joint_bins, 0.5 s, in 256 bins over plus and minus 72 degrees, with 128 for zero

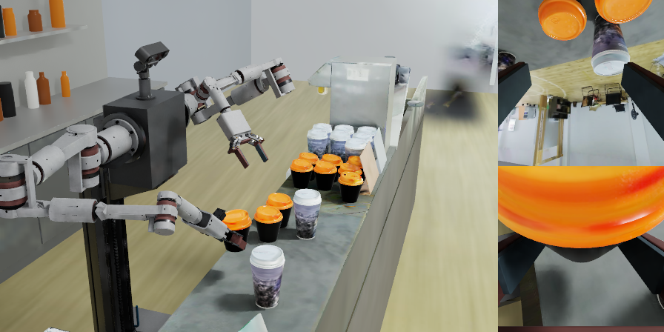R joints -3 12 1 -98 132 62 -65, 468 -387 109, 22 71 -67, 96 -29 0, 66. L joints -30 94 -6 -111 -74 83 86, 429 -75 224, 63 -32 -71, 44 90 -1, 77. Camera 983 -1679 837, -32 88 -34, 94 34 0

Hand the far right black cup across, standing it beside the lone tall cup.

116 121 118 126 128 100 126 207 126 133 137 129 110 167 67 255
